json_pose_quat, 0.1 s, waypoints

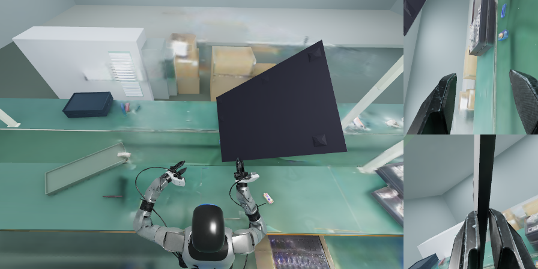R 346 -152 301, 87 11 48, 36 -80 -48, 8. L 363 135 192, 73 -67 -12, -22 -7 -97, 46. Camera -100 32 1033, 64 1 -77, 3 -100 1
{"right": {"position": [0.346, -0.152, 0.301], "rotation": [0.296, -0.497, 0.116, -0.807], "gripper": 0.008}, "left": {"position": [0.363, 0.135, 0.192], "rotation": [0.205, -0.370, 0.652, -0.630], "gripper": 0.046}}

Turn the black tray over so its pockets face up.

{"right": {"position": [0.310, -0.178, 0.249], "rotation": [0.036, -0.546, -0.017, -0.837], "gripper": 0.000}, "left": {"position": [0.330, 0.250, 0.126], "rotation": [0.066, -0.608, 0.665, -0.429]}}
